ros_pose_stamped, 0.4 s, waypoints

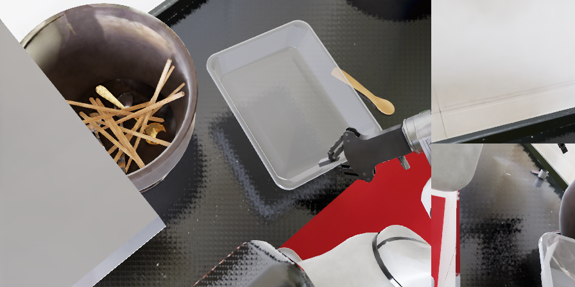R 143 -259 153, 37 71 -60, 91 -17 37, 6. L 432 321 202, 79 -22 -57, -27 -96 -1, 66. Camera 102 14 944, 23 -19 -96, -64 -77 0
right_pose: {position: {x: 0.1435, y: -0.2593, z: 0.1530}, orientation: {x: -0.635, y: -0.629, z: -0.427, w: 0.135}}
right_gripper: {position: 0.0063}
left_pose: {position: {x: 0.4323, y: 0.3210, z: 0.2023}, orientation: {x: 0.877, y: -0.126, z: 0.459, w: 0.058}}
left_gripper: {position: 0.0656}

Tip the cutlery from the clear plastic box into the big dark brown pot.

right_pose: {position: {x: 0.1554, y: -0.2551, z: 0.0618}, orientation: {x: -0.655, y: -0.646, z: -0.382, w: 0.088}}
right_gripper: {position: 0.0000}
